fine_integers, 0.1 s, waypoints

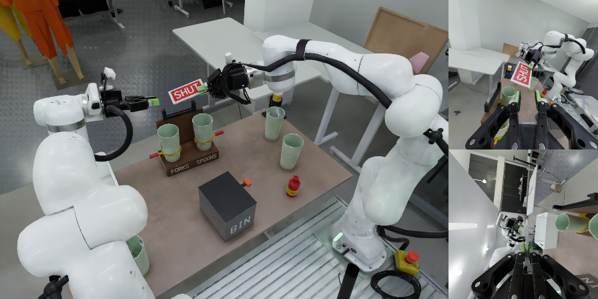R 574 -51 415, 32 93 -19, 9 -23 -97, 7. L 605 118 414, -15 -98 -15, -93 9 36, 34. Camera -182 337 982, 59 -38 -72, -54 -84 1
57437,-5119,41462,-17713,1534,-3574,676,60514,11806,41407,13903,-11179,7632,3421

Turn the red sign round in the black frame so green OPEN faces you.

59639,-5136,41327,-17551,3300,-1648,25,60992,11343,39280,14409,-10973,8654,3362
